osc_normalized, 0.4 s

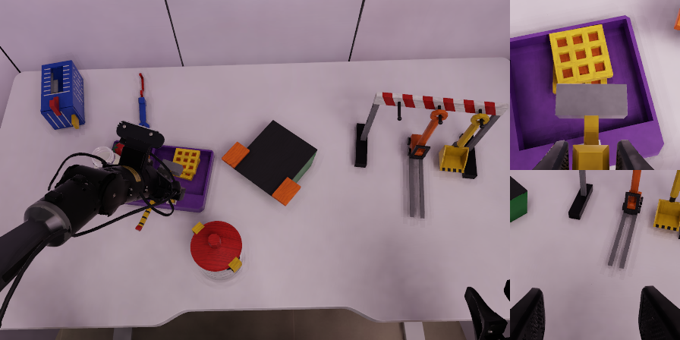R 97 -284 259, 86 13 -50, 13 -99 -3, 46. L 337 195 129, 48 -18 -86, -36 -93 0, 22. Camera -6 7 850, 44 2 -90, -1 -100 -3

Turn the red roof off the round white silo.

[0.000, 0.000, 0.000, 0.000, 0.000, 0.000, 0.07, -0.119, 0.022, 0.174, 0.004, 0.008, -0.004, 0.24]
